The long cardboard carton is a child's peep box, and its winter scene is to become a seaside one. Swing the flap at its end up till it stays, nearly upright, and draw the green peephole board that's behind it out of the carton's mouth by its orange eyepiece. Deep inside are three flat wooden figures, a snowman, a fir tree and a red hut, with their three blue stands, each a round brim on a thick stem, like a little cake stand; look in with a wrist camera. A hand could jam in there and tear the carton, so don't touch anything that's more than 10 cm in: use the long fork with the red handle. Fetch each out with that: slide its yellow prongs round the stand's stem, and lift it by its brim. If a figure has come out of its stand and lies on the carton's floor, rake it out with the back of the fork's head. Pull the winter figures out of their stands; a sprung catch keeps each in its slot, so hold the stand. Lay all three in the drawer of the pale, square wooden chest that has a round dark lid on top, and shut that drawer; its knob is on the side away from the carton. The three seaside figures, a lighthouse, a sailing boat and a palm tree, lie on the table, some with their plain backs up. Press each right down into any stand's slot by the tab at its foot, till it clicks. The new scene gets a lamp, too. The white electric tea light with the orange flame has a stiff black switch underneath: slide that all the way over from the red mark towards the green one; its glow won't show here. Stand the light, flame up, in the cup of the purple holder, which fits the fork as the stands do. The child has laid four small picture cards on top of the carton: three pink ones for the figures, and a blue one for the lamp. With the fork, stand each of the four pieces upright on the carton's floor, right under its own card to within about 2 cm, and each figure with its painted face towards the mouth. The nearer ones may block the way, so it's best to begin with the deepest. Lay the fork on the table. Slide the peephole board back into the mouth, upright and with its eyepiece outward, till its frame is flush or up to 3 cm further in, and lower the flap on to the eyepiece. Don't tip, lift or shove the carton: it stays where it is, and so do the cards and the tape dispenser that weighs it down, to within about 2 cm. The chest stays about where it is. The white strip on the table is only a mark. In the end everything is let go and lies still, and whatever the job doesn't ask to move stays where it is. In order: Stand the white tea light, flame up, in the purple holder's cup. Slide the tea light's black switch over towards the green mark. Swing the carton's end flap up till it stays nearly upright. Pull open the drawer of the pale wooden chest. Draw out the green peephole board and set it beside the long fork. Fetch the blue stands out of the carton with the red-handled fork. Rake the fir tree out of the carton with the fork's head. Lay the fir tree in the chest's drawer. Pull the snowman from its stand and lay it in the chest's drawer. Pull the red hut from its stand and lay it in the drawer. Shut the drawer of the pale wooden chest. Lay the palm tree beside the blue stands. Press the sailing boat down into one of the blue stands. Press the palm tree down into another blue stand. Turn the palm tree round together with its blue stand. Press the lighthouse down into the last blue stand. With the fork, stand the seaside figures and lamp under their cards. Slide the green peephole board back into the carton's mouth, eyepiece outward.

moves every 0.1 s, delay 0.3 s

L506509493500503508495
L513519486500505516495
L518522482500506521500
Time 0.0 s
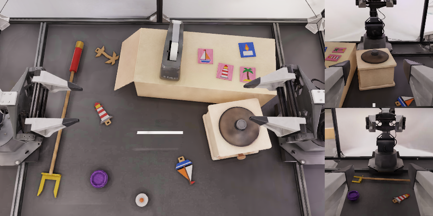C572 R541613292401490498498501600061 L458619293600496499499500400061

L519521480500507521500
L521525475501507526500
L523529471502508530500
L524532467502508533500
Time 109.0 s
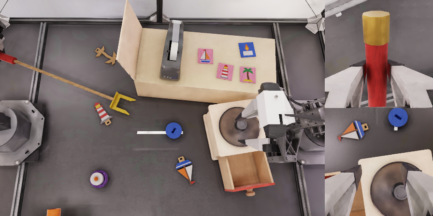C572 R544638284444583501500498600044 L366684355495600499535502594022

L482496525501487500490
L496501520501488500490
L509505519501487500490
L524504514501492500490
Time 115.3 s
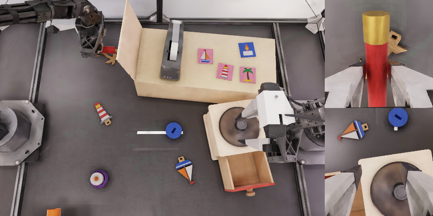C572 R544638284444583501500498600044 L446689363497600497510503599022

L502495500
L502496500
L502496500
L501496500
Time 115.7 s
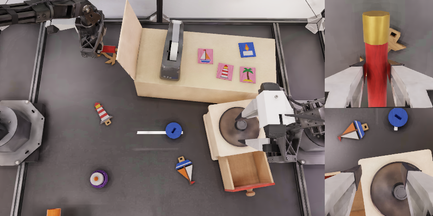C572 R544638284444583501500498600044 L447688363498600498510502599022

L501495500
L502496500
L501496500
L501496500
L502496500
L486496501
L472496503
L470497503
L464499504
L461499502
L466498502
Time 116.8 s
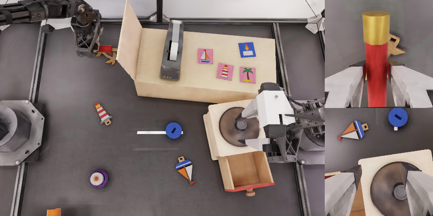C572 R544638284444583501500498600044 L443688364499600499512501599022

L465499502
L462500502
L467501501
L465500501
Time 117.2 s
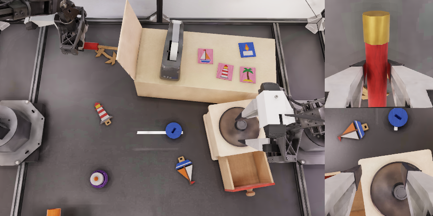C572 R544638284444583501500498600044 L431687365499600499511501599022

L462501500
L467501500
L465501501
L462501500
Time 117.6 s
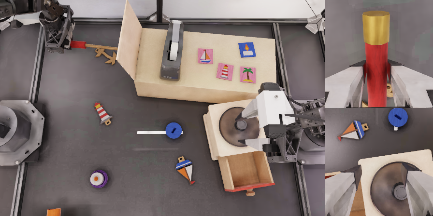C572 R544638284444583501500498600044 L422687367499600499512501599022

L467501499
L465501500
L463501500
L467501499
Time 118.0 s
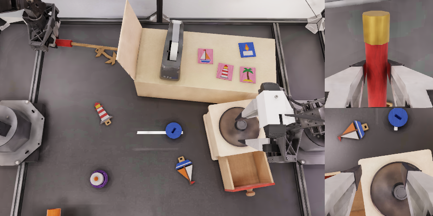C572 R544638284444583501500498600044 L409687368499600499512501599022

L465502499
L463502499
L468502499
L466502498
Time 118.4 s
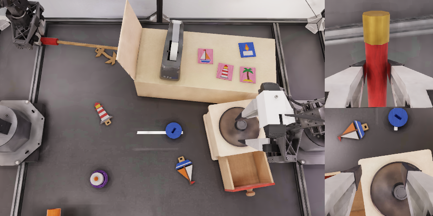C572 R544638284444583501500498600044 L398687370499600499512501599022

L464502499
L469502499
L466502499
L464502500
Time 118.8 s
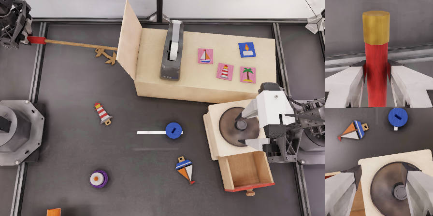C572 R544638284444583501500498600044 L387687371499600499512501599022

L468501501
L466502501499499500490
L464502500
L469503500499501500490
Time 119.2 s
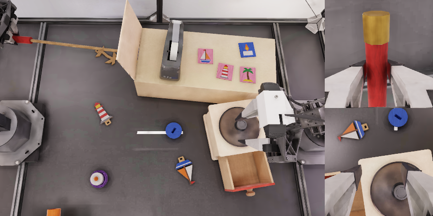C572 R544638284444583501500498600044 L375686371500600499512501599022

L473501493499506500490
L478499487499512500490
L491499480499515500490
L503498474500516500490
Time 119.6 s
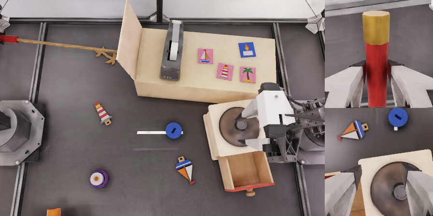C572 R544638284444583501500498600044 L365686371499600499514501599022

L519500471500516500490
L528502470499515500490
L526503476499512500490
L528503476499510500490
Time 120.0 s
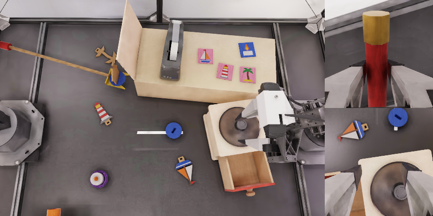C572 R544638284444583501500498600044 L362685365499600499531501595022

L530504475499509500490
L530504476499509500490
L531504476499508500490
L532504475499507500490
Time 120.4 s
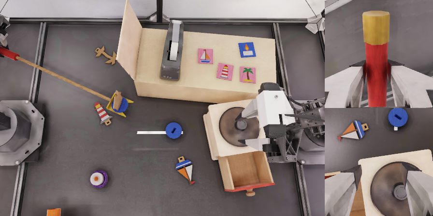C572 R544638284444583501500498600044 L369685359499600499543501590022

L529505476498506500490
L531505476498506500490
L532505474498506500490
L529505476498506500490
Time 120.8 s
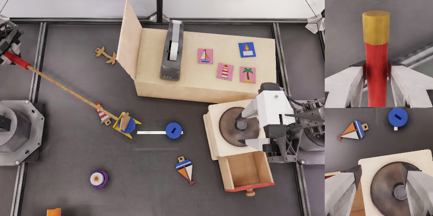C572 R544638284444583501500498600044 L382685351499600500553500585022

L530505475498506500490
L531505473497505500490
L529505476497506500490
L529505475497506500490
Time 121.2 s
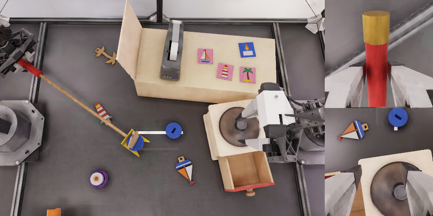C572 R544638284444583501500498600044 L393685345499600501558500581022

L529505474498505501490
L527505475498505501490
L528505474497506501490
L526505475497505501490
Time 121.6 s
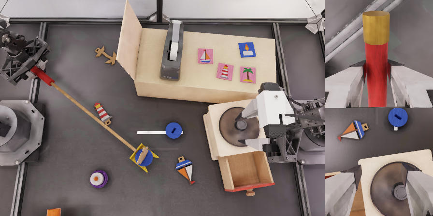C572 R544638284444583501500498600044 L403685338499600501563499578022

L525505476498506502490
L515505484498504502490
L512506488498503502490
L511506490
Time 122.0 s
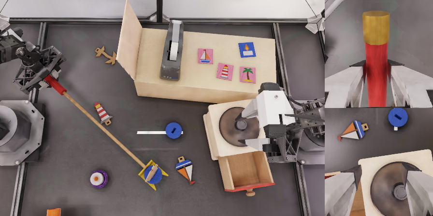C572 R544638284444583501500498600044 L414685331500600501568499573022

L513506490499503501490
L511506491499503501490
L509505493
L508505494499502501490
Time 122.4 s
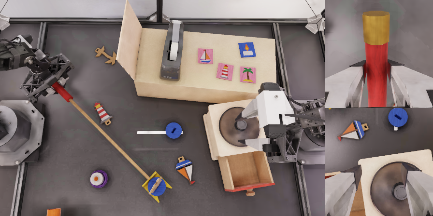C572 R544638284444583501500498600044 L419686326499600500570501571022

L507505495
L504504496
L502506498
L500508499500500502490
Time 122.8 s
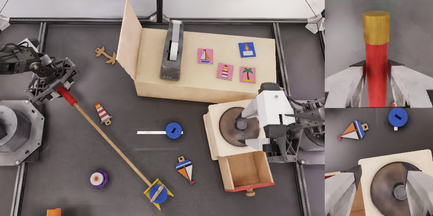C572 R544638284444583501500498600044 L422687324499600500573501569022

L499507500501500503490
L498506499501500503490
L497505499501500503490
L496505499500500503490
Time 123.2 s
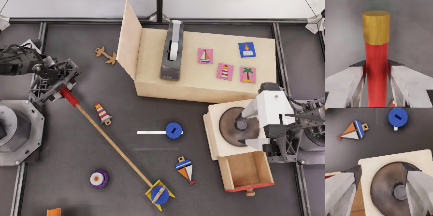C572 R544638284444583501500498600044 L423688324499600501573500569022

L496504499500500503490
L496504498499500503490
L497504498
L497504497
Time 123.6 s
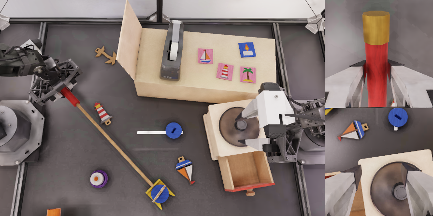C572 R544638284444583501500498600044 L423688324497600504573500569022

L498504498
L498504498
L498504498
L498504498
L498504498
L498504498
L498504498
L498504498
L498504499
L498503499
L499502499
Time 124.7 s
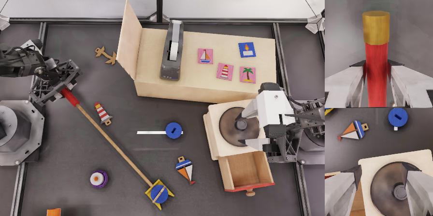C572 R544638284444583501500498600044 L423688324496600503573500569022

hold
hold
hold
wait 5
L500501500501500501490
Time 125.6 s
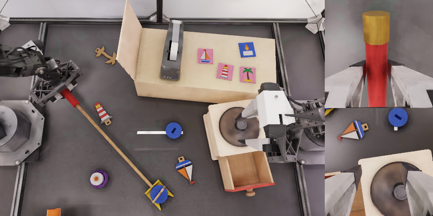C572 R544638284444583501500498600044 L423689324495600503573502569022

hold
hold
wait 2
L494500507
L488500514
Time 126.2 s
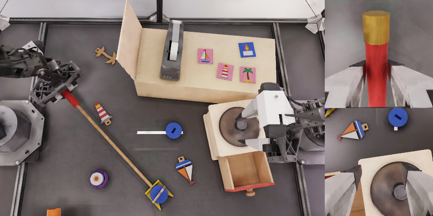C572 R544638284444583501500498600044 L423689324494600503573502569022

L484499519
L481500520
L480499521
L480498522
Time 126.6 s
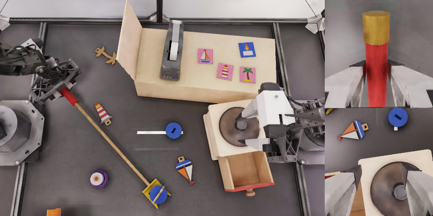C572 R544638284444583501500498600044 L421689326494600503573502568022

L477498524
L475497527
L470492527501496500490
L467488524501492500490
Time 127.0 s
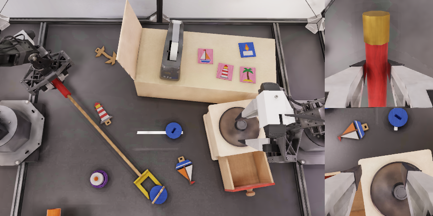C572 R544638284444583501500498600044 L414689333494600503573503568022

L464485522501491500490
L476488516502494500490
L474491516502493499490
L471493518501493499490
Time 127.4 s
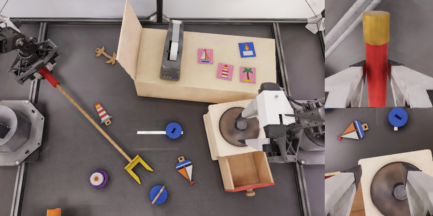C572 R544638284444583501500498600044 L404687341493600502570503572022

L463493521501490499490
L473494516501493500490
L473496516501493500490
L469497517501493500490
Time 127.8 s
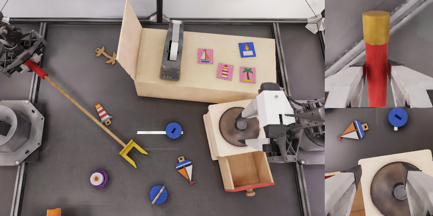C572 R544638284444583501500498600044 L394685346493600502564503577022

L461498521501490500490
L471497516501493500490
L472497517501492499490
L469497519502491499490
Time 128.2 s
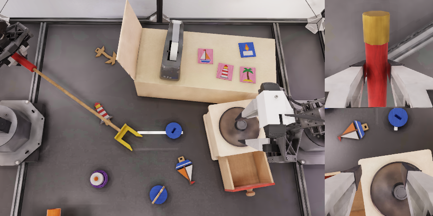C572 R544638284444583501500498600044 L384684351493600501556503582022

L462497521502488500490
L471496515501491500490
L471496516501490500490
L468495520502487500490
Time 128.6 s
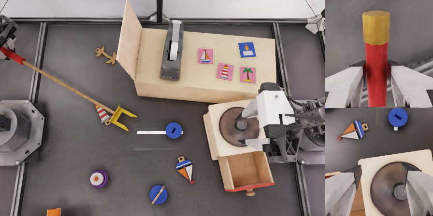C572 R544638284444583501500498600044 L375684356494600500549503587022

L466495519502485500490
L471498518501481500490
L477501519501479500490
L498502517502484500490
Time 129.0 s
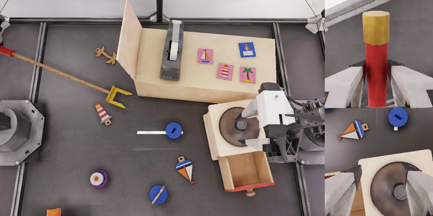C572 R544638284444583501500498600044 L364684362493600499535503594022

L517502512502489501490
L532499509502496501490
L539498507
L539498502
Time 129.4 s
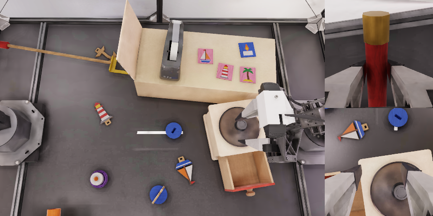C572 R544638284444583501500498600044 L359685367494600498513503599022

L538498500
L539497498
L541497498
L530497496
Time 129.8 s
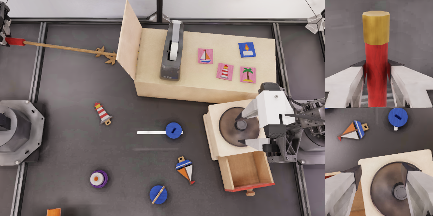C572 R544638284444583501500498600044 L372686369493600498511503599022

L530497496
L533496496
L528497496
L531497497
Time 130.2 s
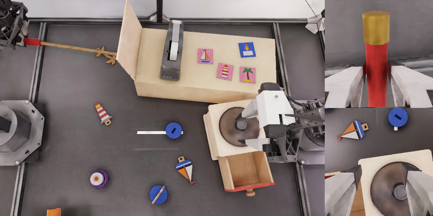C572 R544638284444583501500498600044 L385686369493600498511502599022

L533498497
L529498498
L532498499
L534498500
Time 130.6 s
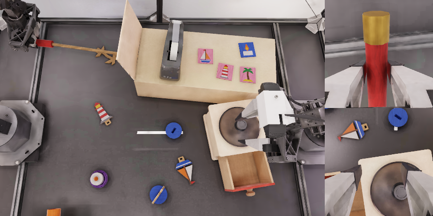C572 R544638284444583501500498600044 L396686367492600499510502599022

L529497501
L532497500
L535498500
L530498500
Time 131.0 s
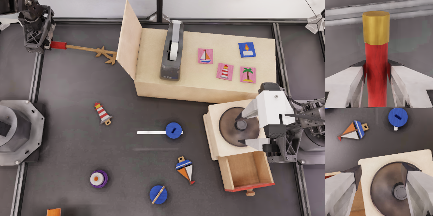C572 R544638284444583501500498600044 L405687366492600498510502599022

L533497499
L536497500
L531497500
L529498499
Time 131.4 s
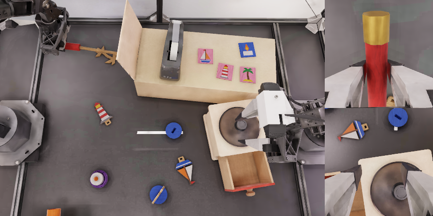C572 R544638284444583501500498600044 L418687365491600499511502599022

L526499500
L528500500
L529500499
L527499499500500498490
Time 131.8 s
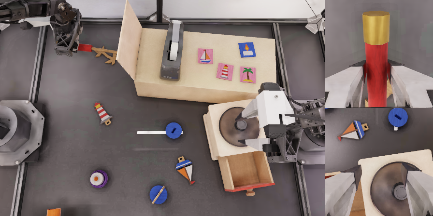C572 R544638284444583501500498600044 L428688365491600499511502599022

L524497500
L522496500
L522495500
L523495499
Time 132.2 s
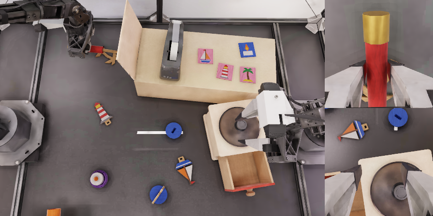C572 R544638284444583501500498600044 L436689364491600499511502599022

L523495499
L523495499
L522494500
L522494499
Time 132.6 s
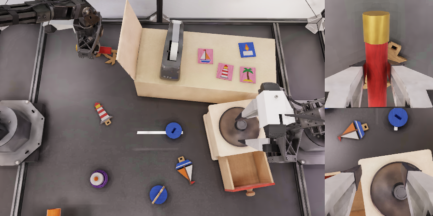C572 R544638284444583501500498600044 L444690363492600498511503599022

L522494500
L523494500
L521494500
L515494499
